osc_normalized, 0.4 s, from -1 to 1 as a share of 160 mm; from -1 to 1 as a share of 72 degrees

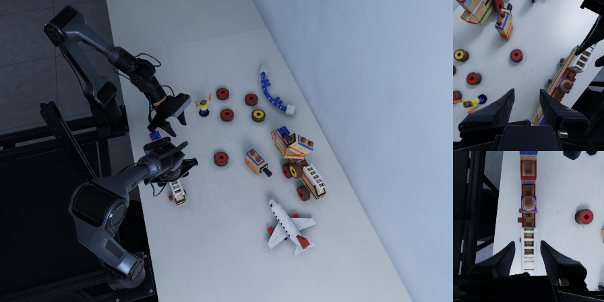R 168 -54 117, -3 27 -96, 99 16 1, 49. L 221 104 152, 32 -30 -90, -77 -64 -6, 49. Camera 180 -662 1129, 15 54 -83, 97 -26 0

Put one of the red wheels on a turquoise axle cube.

[0.005, 0.005, -0.039, 0.000, 0.002, -0.001, 0.03, 0.000, 0.006, -0.001, -0.002, -0.001, 0.008, 0.01]
